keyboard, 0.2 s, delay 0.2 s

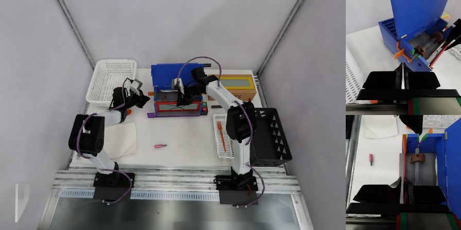R 23 817 559, -82 57 -4, -4 1 100, 10. L -148 835 608, 66 28 70, 75 -18 -64, 0. Camera 960, 0 86 51, 100 0 0

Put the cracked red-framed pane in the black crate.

R> x10
